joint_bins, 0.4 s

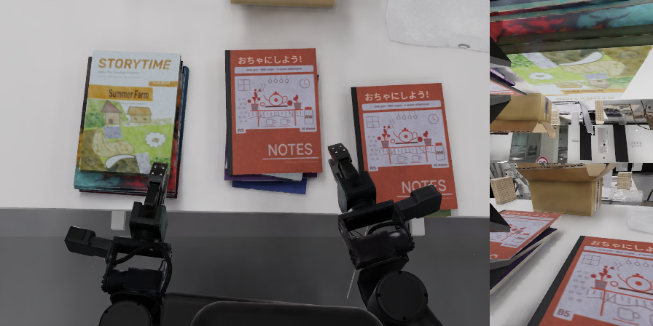R joints 13 -23 30 -104 -104 -13 -17, 403 -116 84, 81 31 -50, -47 -18 -87, 29. L joints 18 39 -48 -114 120 -51 -9, 337 202 100, 94 -4 -34, 34 -3 94, 29. Camera 138 31 1152, 22 2 -98, 9 -100 0

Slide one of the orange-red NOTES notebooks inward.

123 129 129 134 127 130 128 67 100 113 109 135 112 123 174 67
